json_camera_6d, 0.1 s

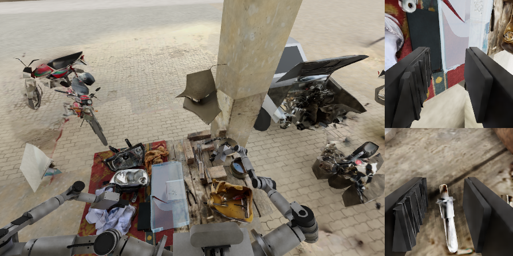R 173 262 1402, -52 38 76, 38 -70 61, 33. L -411 462 976, 64 45 62, 75 -53 -39, 30. Camera 1206, -1 -70 -72
{"right": {"position": [0.173, 0.262, 1.402], "rotation": [-0.764, -0.606, -0.220, 0.379, -0.698, 0.608], "gripper": 0.033}, "left": {"position": [-0.411, 0.462, 0.976], "rotation": [-0.157, -0.717, 0.679, 0.752, -0.533, -0.388], "gripper": 0.030}}

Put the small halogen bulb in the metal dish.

{"right": {"position": [0.172, 0.263, 1.403], "rotation": [-0.763, -0.607, -0.222, 0.379, -0.699, 0.607], "gripper": 0.032}, "left": {"position": [-0.411, 0.462, 0.976], "rotation": [-0.157, -0.717, 0.679, 0.752, -0.532, -0.388], "gripper": 0.029}}
